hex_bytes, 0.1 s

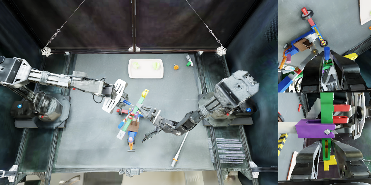R 8 788 289, -87 -1 50, -2 -100 -5, 18. L -50 784 306, 38 92 14, 46 -31 83, 12. Camera 974, 1 91 42, 100 -2 0

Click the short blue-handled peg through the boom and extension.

800800800800800800FFF7F17F9809800800800FFF
